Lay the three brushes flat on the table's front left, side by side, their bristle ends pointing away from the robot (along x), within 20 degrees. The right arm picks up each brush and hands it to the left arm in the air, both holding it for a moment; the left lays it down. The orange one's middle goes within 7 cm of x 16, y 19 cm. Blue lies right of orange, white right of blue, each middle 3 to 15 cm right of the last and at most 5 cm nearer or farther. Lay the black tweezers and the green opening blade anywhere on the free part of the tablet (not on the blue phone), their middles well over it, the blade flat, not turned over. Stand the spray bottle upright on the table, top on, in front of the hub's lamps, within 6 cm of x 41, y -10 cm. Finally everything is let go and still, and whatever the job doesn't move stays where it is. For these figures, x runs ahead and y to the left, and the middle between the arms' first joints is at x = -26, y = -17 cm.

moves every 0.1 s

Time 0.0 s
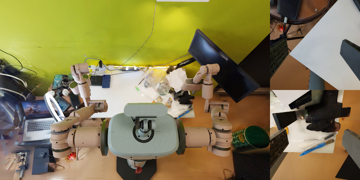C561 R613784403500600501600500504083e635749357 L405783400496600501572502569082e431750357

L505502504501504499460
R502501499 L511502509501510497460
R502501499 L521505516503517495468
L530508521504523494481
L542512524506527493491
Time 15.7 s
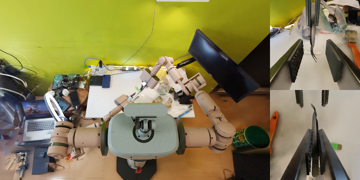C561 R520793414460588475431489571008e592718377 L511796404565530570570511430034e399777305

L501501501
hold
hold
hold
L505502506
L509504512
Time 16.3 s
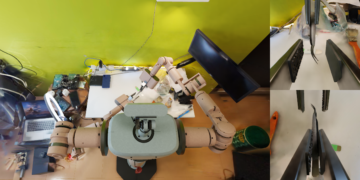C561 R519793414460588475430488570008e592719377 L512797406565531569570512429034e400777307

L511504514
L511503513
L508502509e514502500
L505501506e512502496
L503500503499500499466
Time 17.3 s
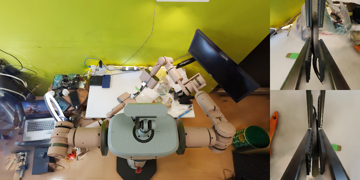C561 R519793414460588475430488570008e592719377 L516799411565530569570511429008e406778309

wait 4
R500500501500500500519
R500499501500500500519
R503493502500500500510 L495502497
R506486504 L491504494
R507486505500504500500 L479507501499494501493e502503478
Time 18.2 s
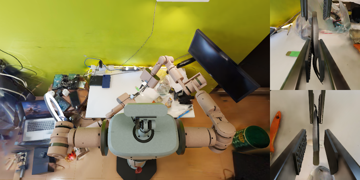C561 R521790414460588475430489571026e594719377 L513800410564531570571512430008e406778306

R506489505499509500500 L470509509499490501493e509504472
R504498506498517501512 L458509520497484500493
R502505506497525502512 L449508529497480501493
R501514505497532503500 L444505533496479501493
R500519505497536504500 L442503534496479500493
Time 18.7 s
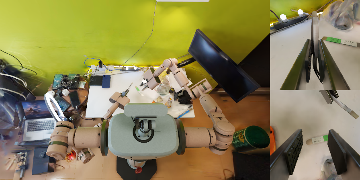C561 R521790417450586491469492595037e606732372 L489804422540536584588510454008e413780296

R499522504497537505500 L439499533496479500493
R499523505497537506500 L438499532495480500493
R498524504498537507500 L438499529494481499493e500499516
R498525504499537507500 L437498528494482499493
R498526503501537506500 L436499525494484499493
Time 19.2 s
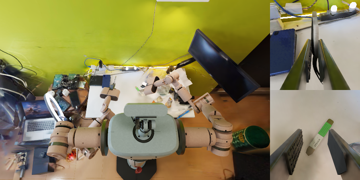C561 R519802421446580525540498592037e615753356 L457804437510544589599506486008e415779301

R498525502502537506500e485541453 L434502522493484498493
R497524501502532505500e476536454 L434508518492485497493
R496524498502527504500 L435511515491487497493
R497520499502518502500 L447515510492491497493
R497518498501510501500 L459517508493494498493
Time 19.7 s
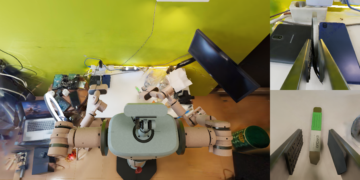C561 R519813422459575552578500562037e607767337 L426809444494557582600500507008e409777310

R499511499500504501500 L476515507496497499493
R499503500 L488511507
L495508505
L498505504
L499502502500499500514
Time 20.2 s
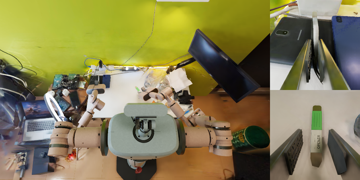C561 R519814422460575553580501560037e606768336 L422814446493559581600500509008e406777312

L499501500500499500514
L500501500500500500507
hold
hold
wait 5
R501503500500501500500
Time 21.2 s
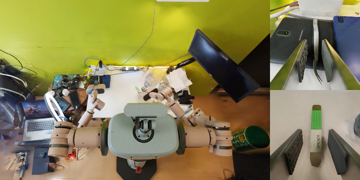C561 R519814422460575553580501560037e606768335 L421814446492558581600501509021e406777312

R501506499
R501506499500501500500
R500505500
R500504500
R500503500
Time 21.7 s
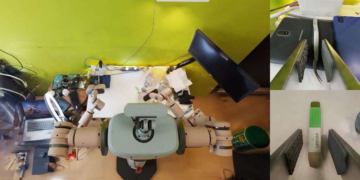C561 R519817422460575553581501559037e605769335 L421814446492558581600501509021e406777312

hold
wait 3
R500502499
R500502500
hold
hold
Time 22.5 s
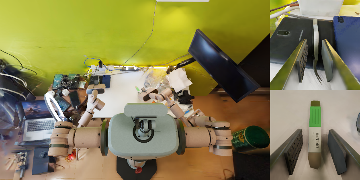C561 R519817422460575553581501559037e605769334 L421814446492558581600501509021e406777312

hold
hold
R500501500500501500471
R500501500500501500471
R500501499500500500488
R500500499500500500491
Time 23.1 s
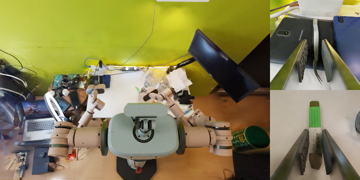C561 R519817423461574554581501558018e606768335 L421814446492558581600501509021e406777312

R500500500500500500491
R500500500500500500491
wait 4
R500493500499499499490 L500493495
R500486500499498499490 L500486491
R500478500499486498490 L507485491501501500500
R501474500498475496490 L514486493502502500500
R506474504497467493490 L531487494506506501523
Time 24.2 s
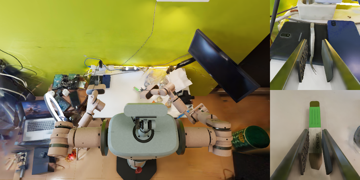C561 R518809420452579539562499578018e610762345 L425808443494556582600501507028e407777309

R506476503497461492490 L545489494509510502523
R507477503498461491490 L558492488511514502508
R506479502499461491490 L563493483512516502500
R505480501501460491490 L563495476510518501500
R503480499502460492490 L561495471509520500500
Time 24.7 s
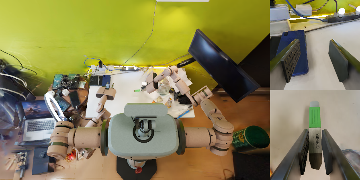C561 R522801420452588501490493599018e609739368 L456803436517539590598504480043e410779298

R502481499503461493490 L559495467508520500500
R500482498503462494490 L556495464506520500500
R497485497503469495490 L556494462504520500500
R495488496503475497490 L554492461504520500500
R493493495502483498490 L554492461503519500500
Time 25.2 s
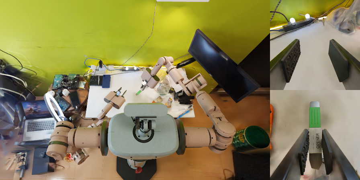C561 R522795418465592481436491576018e593720377 L485800418548531582585508447043e402778295

R492496494501491499490 L554492461501519501500
R494498496500496500490 L550492468500516501500e484496526
R498500499 L544493475500514501500
L532496487500509501500
L522499496500505501500
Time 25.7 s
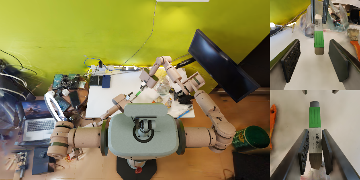C561 R521794416467592479431491572018e589717377 L507796406565531569570508429043e396777305

L511499500
L504499500
hold
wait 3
L506500504
L513502509
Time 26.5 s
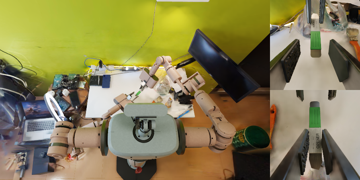C561 R521794416467592479431491572018e589716377 L510797407566532568569509428043e398777307

L514502511
L513502510
L509502507
L505501505e510502497
L502500503500500500465e507502495
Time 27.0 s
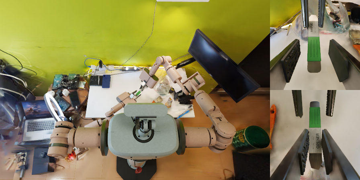C561 R521794416467592479431491572018e589716377 L515798410566532568569510428043e404777310

L501500501499500499465
L500500500500500499485
L500500500500500499492
L500500499500500500492
L500500499500500500492
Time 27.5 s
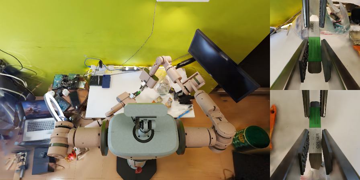C561 R521794416467592479431491572018e589716377 L515798411567531568569509428018e405778309

hold
hold
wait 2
R501499500501500500518
R501499500501500500518
R503492501500500500510 L496502497
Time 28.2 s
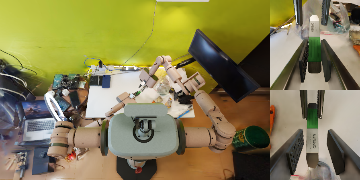C561 R520793416466592480431490572035e591717377 L515799410567531568569509428017e405778308

R506485503 L492504495
R511485501500502499500 L481507501500496501490
R516489498500504498500 L472509508499491501490e506504475
R529503488499506497507 L461509519499486501490e515505470
R538516480498509495507 L452508528498482500490
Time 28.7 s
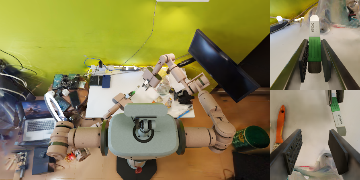C561 R529789414468593481437494577040e600721377 L501803415556533576578510439017e407779299

R547529472497512493500 L446505533498480500490
R551536468496513492500 L444503533498479500490
R546537470496511494500 L442501532497479500490
R538535474497509495500 L441499531496480500490
R525529482498506497500 L440497529496481500490
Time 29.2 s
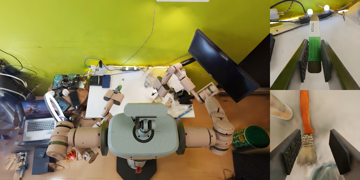C561 R549805402474595482453504588042e620736370 L471804430525538589595508470017e417780294

R514523489499503498500 L439497528496481500490
R505512494 L437498524495482499490e493499518
R501504496 L436498520495484499490e484499521
R501500498 L434501516494486500490
L433504512493486498490
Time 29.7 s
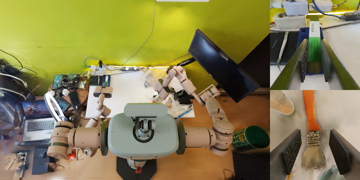C561 R552810401475595482455505589042e622739367 L438805440499547588600504499017e414779301

L436509506492489497490
L438513502491491497490
L449515501493494498490
L461516501495496498490
L477515502497498499490
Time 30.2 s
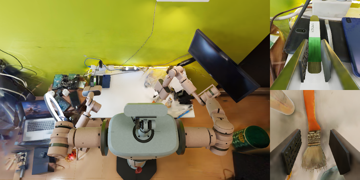C561 R552810401475595482455505589042e622739367 L414811440491557581599500511018e403777306

L489512505e489497506
L496507505e493498505
L498504504
L499502502499500500514
L500501500499500500514
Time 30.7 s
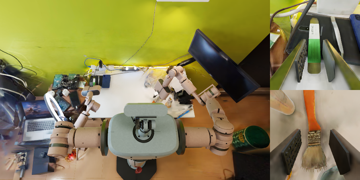C561 R552810400475595482455505589042e622739367 L411814442491558581599500511027e400776307

L500500500500500500507
hold
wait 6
R500507499
R501515498
R501517498
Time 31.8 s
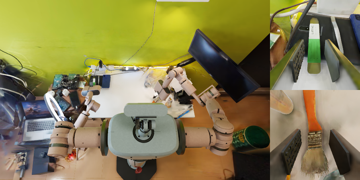C561 R552813400475595482455505589042e622741366 L411814442491558581599500511030e400776308

R501517498
R500512499
R500508499
R500503500500500500472
R500501500500500500472
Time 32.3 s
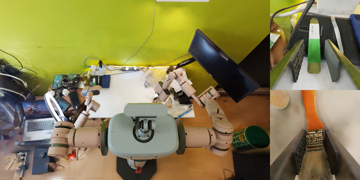C561 R553818400475595482456505589026e622742365 L411814442491558581599500511030e400776308

R500500500500500500487
R499500500500500500489
R499500500500500500489
R500500500500500500489
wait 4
R499494500 L500493496
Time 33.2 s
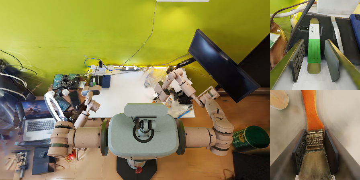C561 R553818400475595482456506589026e622742365 L411814442491559581599500511030e401776308

R499487501 L500487492
R488480505503504500490 L506486491499499501500
R476474510506508501490 L512487491498498501500
R463472516512514503490 L528486491496496503516
R456472522516520504490 L541485491493495505516
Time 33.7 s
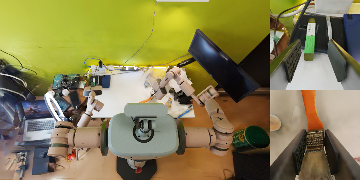C561 R544808404473596493469497595026e621741366 L414809437485562577599505515040e405777308

R456475522518521505490 L556483491490497506506
R458478520519522505490 L562481491489499506500
R464485514516517503490 L565480489487504506500
R468489508511512501490 L565479487486508506500e531480546
R477493503506507500490 L562479485486514506500e516479547
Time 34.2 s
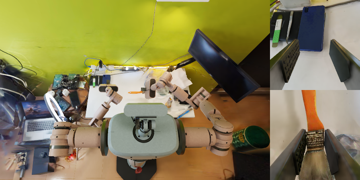C561 R524798413471590532506469595026e610746364 L448800430481577561598520506046e431771328

R482495501503502500490 L557478484486520508500
R492498500 L552480482486524508500
R497499500 L551481481487528507500e506477536
L545484481489532508500e495478535
L538485482490535510500
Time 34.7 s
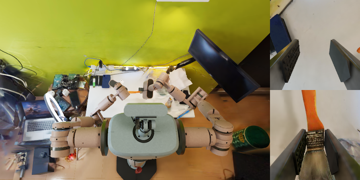C561 R521797413471590533507467594026e607746363 L474792420495588546582530452046e435761346

L534489482492535510500
L533491482493535509500
L531495482495536509500
L529497483496536509500e495483520
L524502487498531508500e495486516
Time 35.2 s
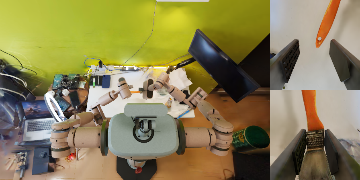C561 R520797413471590533507467594026e607746363 L491789411508593536530532410046e435753355

L520504491499527507500
L514508495500519505500
L509509499500511503500
L503506500500505501500
Le502502497
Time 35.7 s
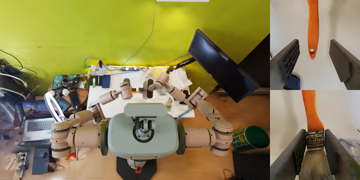C561 R520797413471590533507467594026e607746363 L496793409510594533504533406046e433751357

Le503502497
hold
hold
hold
L503507503
L505514507
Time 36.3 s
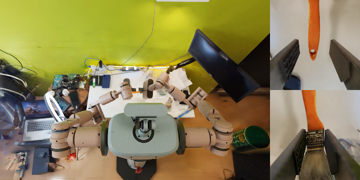C561 R520797413471590533507467594026e607746363 L496794410510594533504533406046e433752357

L505517507
L504517506
L502512504
L500507503e506505493
L500503502500500501464e506504494
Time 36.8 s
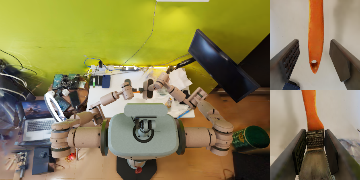C561 R520797413471590533507467594026e607746363 L498800413510594533503533406036e434753355

L501502499500499500464
L501500499500500500484
L500500500500500500489
L500500500500500500489
L499500500500500500489
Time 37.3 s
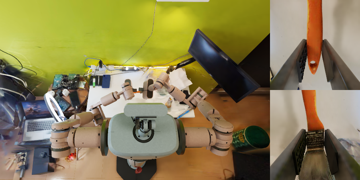C561 R521797413472590533507467594026e607746363 L498801413510594533504533406021e435754354

hold
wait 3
R500500500500500500518
R501500500500500500518
R503493497500500500509 L495500500
R505485494 L489500501
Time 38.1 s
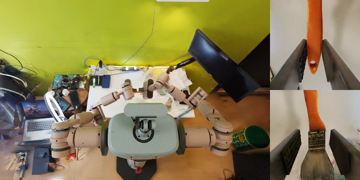C561 R521796412472590533507467594043e607745363 L498800413510594533504533406021e435754354

R511481494499499498500 L482505497502491501490
R519480494498498497500 L478509493504483502490
R534476491497496492479 L470513485506477504490e507523470
R548474487495495486479 L462516481507472504490e509526463
R554478478494495480491 L455518476506470504490
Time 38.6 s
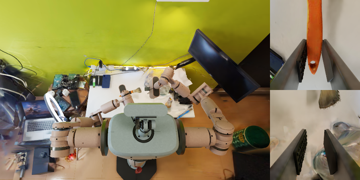C561 R537785405485595526496474596024e610737370 L480806407489590542537543418021e434763343

R555483470493495477500 L452516475505471504490
R551494462494494474500 L448513476503472502490
R546502457495493473500 L446511477502473501490
R543513453496492474500 L446509478499471499490e497513475
R541519453497491475500 L448508479498469496490e499510479
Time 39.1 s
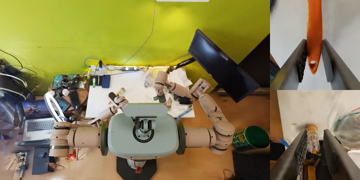C561 R561784387523596518478487597023e606731373 L456811397468588536569547445021e433771331

R542525454498490477500e494508495 L454507480497466492490
R542528456499488479500e498510494 L460505481496466490490
R546530461501485481500 L471504484497466488490
R547532464502485484500 L479505486498467486490e497500499
R544531471502486487500 L489507490499474488490e493501501
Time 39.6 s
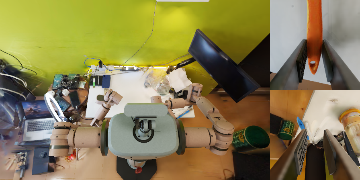C561 R586800366552580529453498588023e607739368 L439814386473596510596527501021e434772326

R539529477502487490500e511506496 L493508495500481491490
R528523486501491494500e507497502 L497510497500490495490
R518517494500494496500 L499511499500496498490
R508508498 L500509500e486502502
R503502499 L500506500e483501505
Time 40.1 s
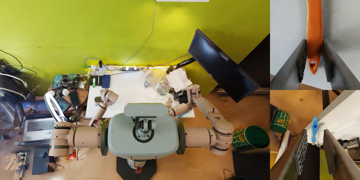C561 R597809361555575537443501582023e610741367 L438818385479598507597520515021e431773325

Re496492506 L498502500500501501514
Re496492506 L499501500500501500513
L500500501500500500506
hold
L502501501
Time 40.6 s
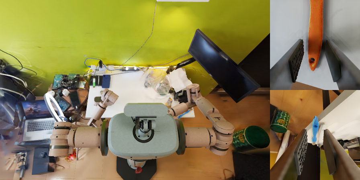C561 R597809361555575537443501582023e609740368 L437818385478597507597521514033e428773326

hold
hold
hold
hold
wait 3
R501504501 L501497501
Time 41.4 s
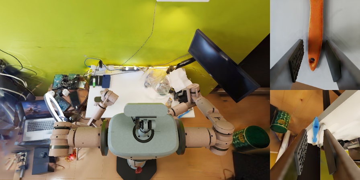C561 R597809360555575537443501582023e609739368 L437818385478597507597521514033e428773326

R502507502 L501494501
R505511503 L501489501
R507513504e504495504 L500485501e494496511
R506511503e502494504 L501487501e492496511
R503508503 L499490501
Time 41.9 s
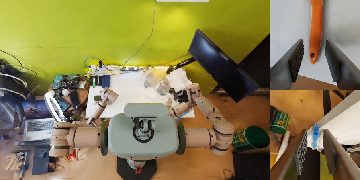C561 R599814362555575537443501582023e611738369 L437813385478597507597521514033e427772329

R501504501 L499495501
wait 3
R501501500
R501502500
R501502500
R501502501
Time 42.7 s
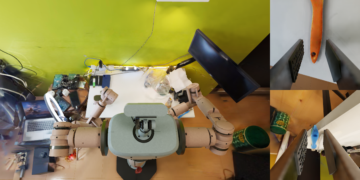C561 R599815362554575537443501582023e611738369 L437812386478597507597521514033e427771330

R501503501
R501503500
R501502499e497495503
R502502499e496494504
hold
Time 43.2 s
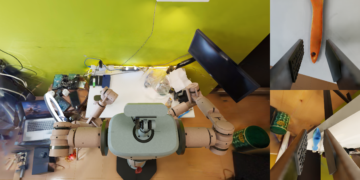C561 R600817362555575537443501582023e611738369 L437812386478597507597520514033e427771330

R500500500
R501500498
R501501498
R502501498
R502500498
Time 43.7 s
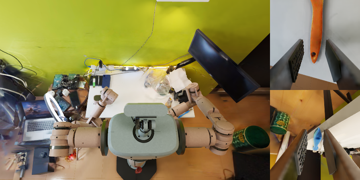C561 R600817361555575537443501582023e610737369 L437812386478597507597520514033e427771330

R502500498e497495503
R502500499e497495504
R501500500
R501500499
hold
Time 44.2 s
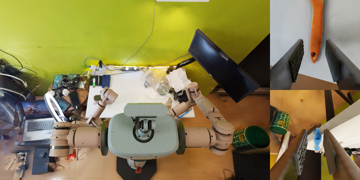C561 R601817361555575537443501582023e610736370 L437812386478597507597520514033e427771330

R502500500
R502500500
R503500500
R503500501e498494504
R503500501e498493504
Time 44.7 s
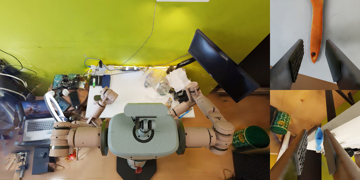C561 R603817360555575537443501582023e610736370 L437812386478597507597520514033e427771330

R502500502
hold
R502500501
R502500501
R502500501
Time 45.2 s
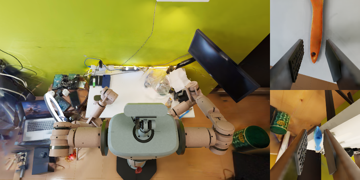C561 R603817361555575537443501582023e610734371 L437812386478597507597520514033e427771330

R503500501
R503500502e498493504
R502500502e497492505
R502499502
R502500501
